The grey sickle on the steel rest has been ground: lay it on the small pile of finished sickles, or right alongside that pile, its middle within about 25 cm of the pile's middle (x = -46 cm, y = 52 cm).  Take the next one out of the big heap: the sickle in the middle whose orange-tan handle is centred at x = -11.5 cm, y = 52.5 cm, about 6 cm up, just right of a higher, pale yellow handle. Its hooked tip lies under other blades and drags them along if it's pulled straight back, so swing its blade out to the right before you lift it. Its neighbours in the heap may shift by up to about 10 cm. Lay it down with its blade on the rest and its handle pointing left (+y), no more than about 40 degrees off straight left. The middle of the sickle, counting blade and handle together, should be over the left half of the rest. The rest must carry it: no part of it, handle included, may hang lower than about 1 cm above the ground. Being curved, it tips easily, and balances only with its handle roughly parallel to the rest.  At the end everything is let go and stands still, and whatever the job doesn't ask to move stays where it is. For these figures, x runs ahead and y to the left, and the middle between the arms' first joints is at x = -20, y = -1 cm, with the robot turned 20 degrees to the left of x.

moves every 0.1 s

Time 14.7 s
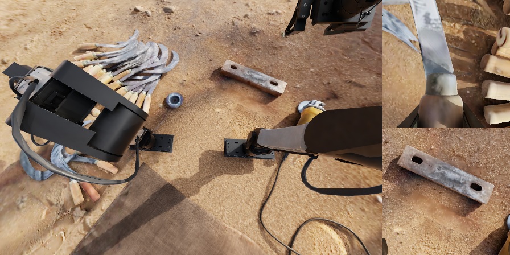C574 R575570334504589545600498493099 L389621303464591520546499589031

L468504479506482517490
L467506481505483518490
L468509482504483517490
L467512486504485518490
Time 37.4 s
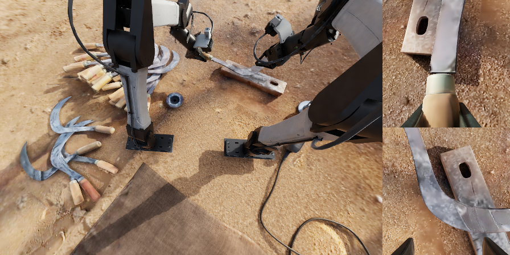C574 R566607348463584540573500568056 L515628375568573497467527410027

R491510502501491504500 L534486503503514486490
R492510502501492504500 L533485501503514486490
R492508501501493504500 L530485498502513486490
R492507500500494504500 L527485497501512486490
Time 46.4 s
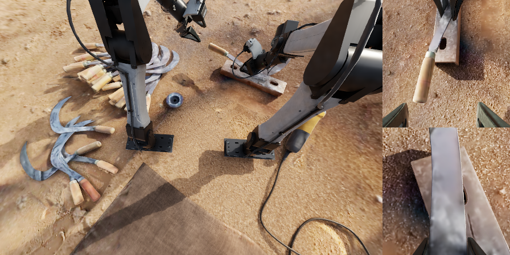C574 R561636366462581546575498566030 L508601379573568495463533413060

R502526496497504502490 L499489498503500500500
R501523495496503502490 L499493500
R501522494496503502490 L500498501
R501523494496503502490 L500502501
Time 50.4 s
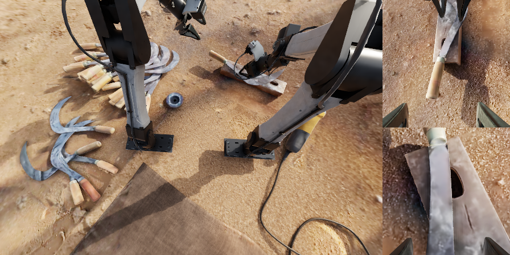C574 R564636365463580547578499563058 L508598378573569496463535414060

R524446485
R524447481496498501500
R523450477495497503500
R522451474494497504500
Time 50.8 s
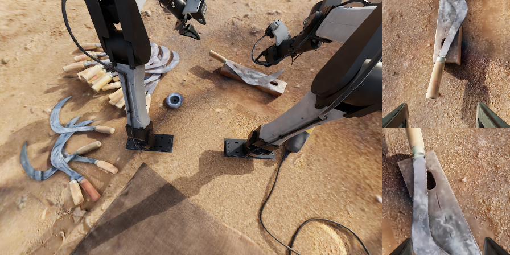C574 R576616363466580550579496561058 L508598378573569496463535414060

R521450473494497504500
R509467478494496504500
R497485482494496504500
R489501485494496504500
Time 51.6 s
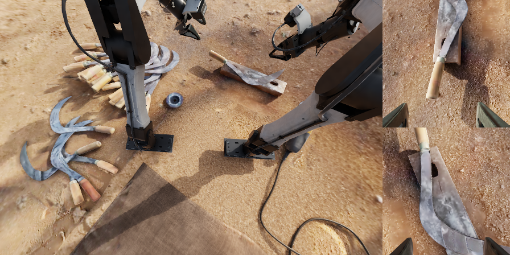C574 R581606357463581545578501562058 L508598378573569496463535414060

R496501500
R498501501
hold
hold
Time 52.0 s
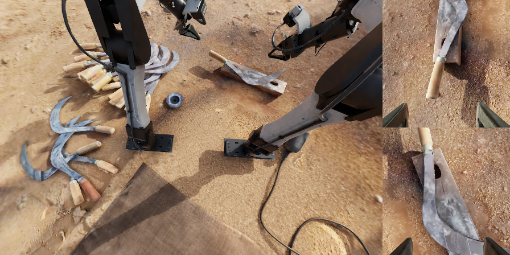C574 R580605357462581545578501563058 L508598378573569496463535414060

hold
hold
hold
hold
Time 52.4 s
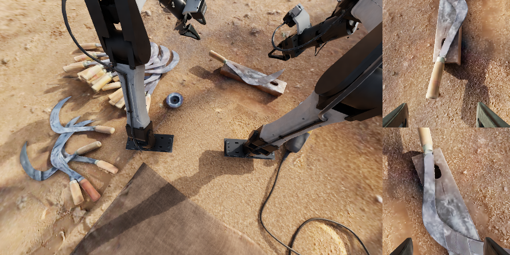C574 R580605357462581545578501563058 L508598378573569496463535414060

hold
hold
hold
hold
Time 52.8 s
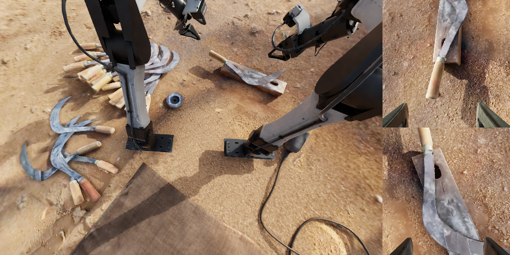C574 R580605357462581545578501563058 L508598378573569496463535414060

hold
hold
hold
hold
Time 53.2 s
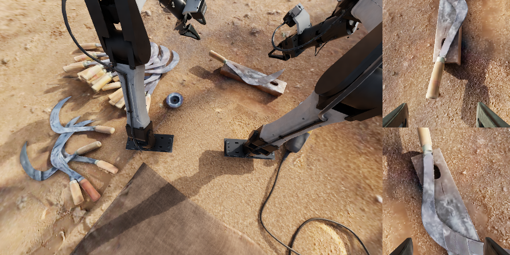C574 R580605357462581545578501563058 L508598378573569496463535414060

done
